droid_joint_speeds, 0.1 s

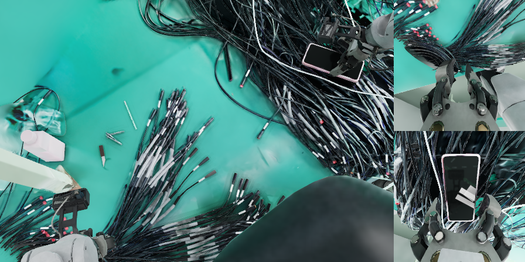R joints -3 -12 -20 -63 -12 -41 36, 385 -565 78, 23 21 -95, 51 -86 -6, 93. L joints 18 -24 -10 -127 11 39 -72, 319 221 178, 14 -6 -99, -35 -94 0, 22. Camera 208 35 1018, 23 -15 -96, -56 -83 0

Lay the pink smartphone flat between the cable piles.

[-0.05, -0.06, -0.02, 0.11, 0.11, -0.05, 0.00, 0.22, 0.00, 0.00, 0.00, 0.00, 0.00, 0.00, 0.00, 0.82]
